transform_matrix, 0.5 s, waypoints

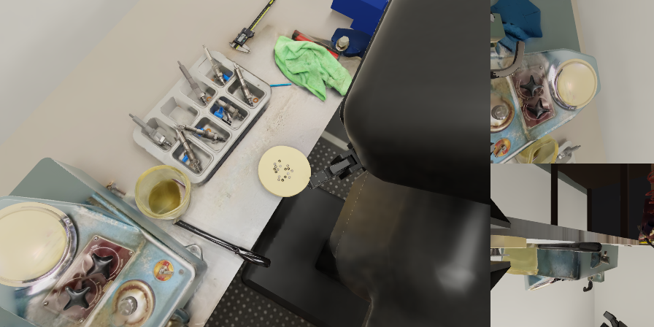R 83 -88 12, 57 82 -1, 0 0 100, 34. L 256 432 316, 77 -31 -56, -38 -93 -1, 107. Camera 164 143 726, 13 -26 -96, -88 -47 0
right matrix: -0.822 0.004 0.570 0.083 0.570 0.004 0.822 -0.088 0.000 1.000 -0.006 0.012; gripper: 0.034
left matrix: 0.519 -0.379 0.766 0.256 -0.223 -0.925 -0.306 0.432 0.825 -0.012 -0.565 0.316; gripper: 0.107

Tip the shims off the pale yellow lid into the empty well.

right matrix: -0.822 0.004 0.569 0.104 0.569 -0.002 0.822 -0.077 0.004 1.000 -0.001 0.011; gripper: 0.030
